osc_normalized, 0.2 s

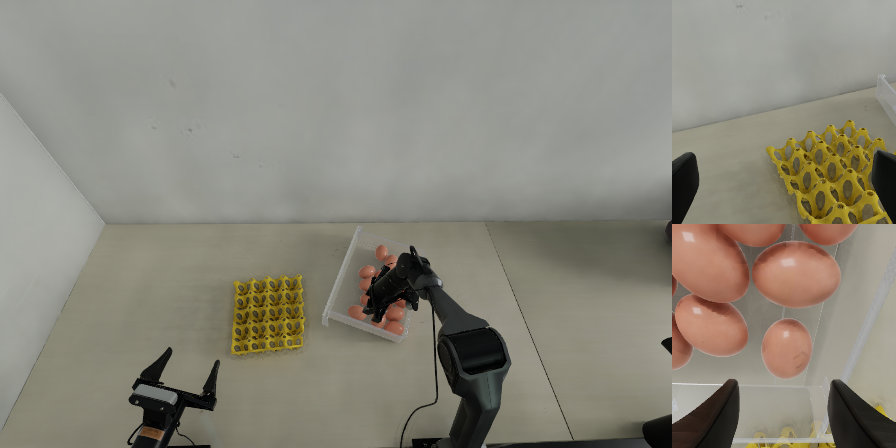R 365 -158 102, 5 36 -93, -96 27 5, 49. L 182 254 215, 97 -21 -12, -22 -97 -13, 99. Camera -49 -26 968, 63 -4 -78, -3 -100 3

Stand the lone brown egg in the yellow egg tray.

[0.019, 0.020, -0.025, 0.016, 0.044, -0.039, 0.03, 0.000, 0.000, 0.000, 0.000, 0.000, 0.000, -1.00]
